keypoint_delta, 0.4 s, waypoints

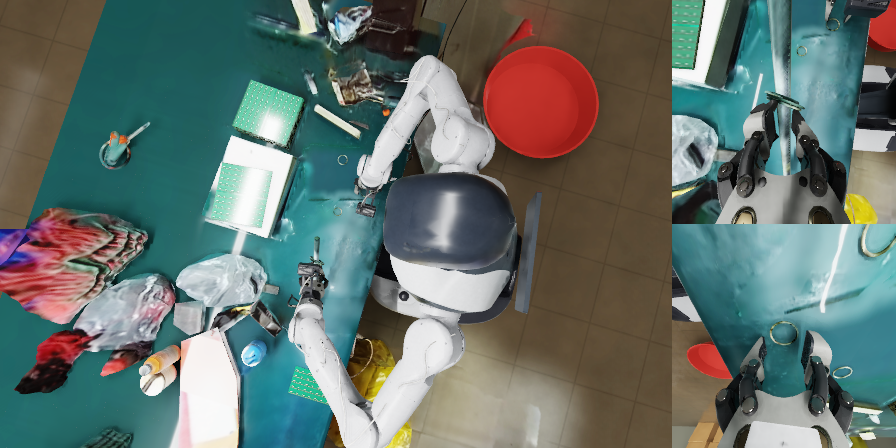R 110 1483 235, -4 99 -13, -97 0 26, 52. L -73 1343 -53, 6 67 74, 100 0 -8, 17. Camera 1505, 0 100 7, 100 0 0

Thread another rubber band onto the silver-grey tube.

R500509500496499501505500499 L500500500483500501517500498
